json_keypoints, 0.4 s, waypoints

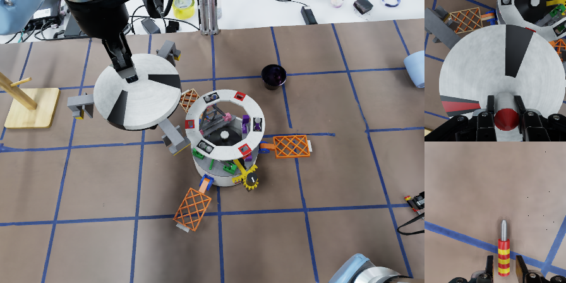R 318 -543 33, 0 0 -100, -36 93 0, 28. L 516 152 397, 0 0 -100, -94 -35 0, 25. Camera 171 -8 803, 42 2 -91, -4 -100 -4
{"right": {"points": [318.0, -543.2, 152.7, 326.7, -565.3, 32.6, 309.6, -520.9, 32.7]}, "left": {"points": [515.6, 152.2, 517.1, 494.4, 144.5, 397.1, 536.8, 160.5, 397.1]}}

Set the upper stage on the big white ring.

{"right": {"points": [318.6, -543.2, 151.9, 327.3, -565.2, 31.9, 310.0, -520.4, 32.0]}, "left": {"points": [491.6, 18.2, 548.6, 482.6, 22.6, 428.6, 501.0, 14.2, 428.6]}}
